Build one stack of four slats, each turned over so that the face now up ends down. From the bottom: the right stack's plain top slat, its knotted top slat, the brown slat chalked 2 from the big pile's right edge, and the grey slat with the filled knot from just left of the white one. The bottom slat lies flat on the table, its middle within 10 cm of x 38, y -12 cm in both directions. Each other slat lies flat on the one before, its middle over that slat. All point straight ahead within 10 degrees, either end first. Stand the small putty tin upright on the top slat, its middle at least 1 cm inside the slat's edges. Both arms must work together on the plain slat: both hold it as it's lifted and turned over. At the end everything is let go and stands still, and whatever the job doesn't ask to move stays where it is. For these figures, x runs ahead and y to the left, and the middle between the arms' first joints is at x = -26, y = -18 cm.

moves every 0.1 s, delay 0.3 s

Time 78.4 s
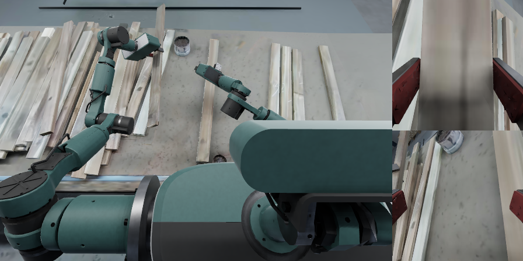C563 R507652399460552576577564496084e590646306 L453656436548567556581442499049e421633326

R495481508502499513500 L524478492500503481490
R496481508502500513500 L523478492500504482490
R495480507502500512500 L523478492500504482490
R495480507502500511500 L523477491499504482490
R495480507502500511500 L523478491499504482490
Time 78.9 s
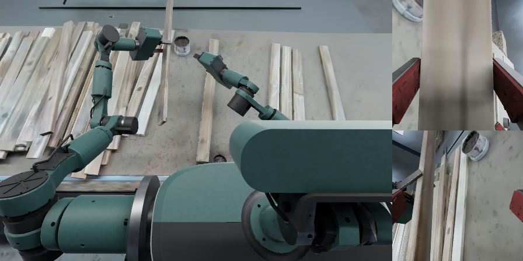C563 R504641403448536577557582500084e592649305 L466645432571545554556417496049e425635324

R495480508502499511500 L523477491500504481490
R495479508502499511500 L525476490500504481490
R496478508502500511500 L526475490499504482490
R495476507502500511500 L527473491500505482490
R495473508502500511500 L531469491500505482490
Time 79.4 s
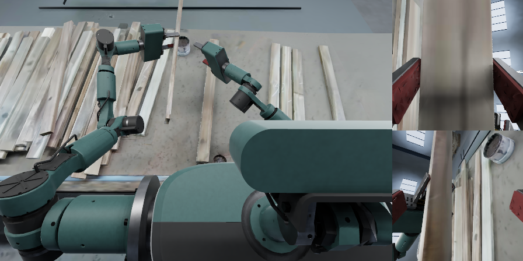C563 R502632408441522578538593503084e591649305 L479632428586518548524403493049e430637323

R495470508502500511500 L534465491500504482490
R497471506502499508500 L533467493500503486490
R499474505501499505500 L530470495499502492490
R500486504 L516483497500501496490
R500497501 L504496499
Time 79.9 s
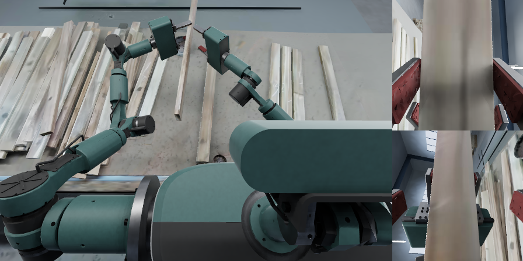C563 R499617412438506578518598506084e588646306 L495616423591489541491401492049e440637322

hold
hold
hold
hold
hold
